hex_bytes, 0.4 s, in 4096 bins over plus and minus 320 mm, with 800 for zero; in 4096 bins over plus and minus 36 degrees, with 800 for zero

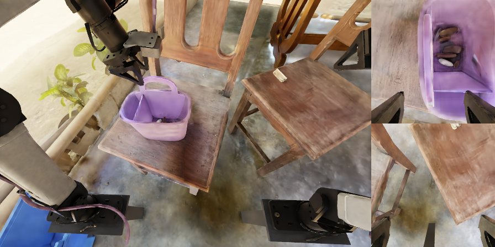R 370 221 273, -3 88 47, 100 4 -1, 83. L -126 288 334, 34 94 -4, -10 0 -99, 56. Camera 1034, -2 86 51, 100 2 0

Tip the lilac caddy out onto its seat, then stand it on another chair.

8BE571937CA9A034B93916FB8237769D77F92D23C5
